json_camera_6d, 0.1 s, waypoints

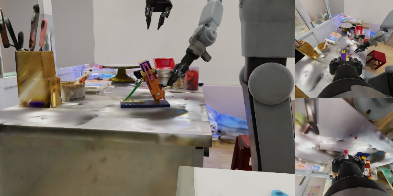R 105 -67 1320, -61 79 -8, 34 17 -93, 20. L 22 -268 1042, -18 57 80, 97 -5 25, 38. Camera 236, 0 -98 -18
{"right": {"position": [0.105, -0.067, 1.320], "rotation": [0.718, 0.590, 0.368, 0.338, 0.166, -0.926], "gripper": 0.020}, "left": {"position": [0.022, -0.268, 1.042], "rotation": [-0.182, -0.817, 0.547, 0.966, -0.045, 0.255], "gripper": 0.038}}

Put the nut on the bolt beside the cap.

{"right": {"position": [0.098, -0.051, 1.320], "rotation": [0.719, 0.590, 0.367, 0.338, 0.165, -0.927], "gripper": 0.019}, "left": {"position": [0.022, -0.269, 1.042], "rotation": [-0.187, -0.816, 0.547, 0.967, -0.054, 0.250], "gripper": 0.038}}
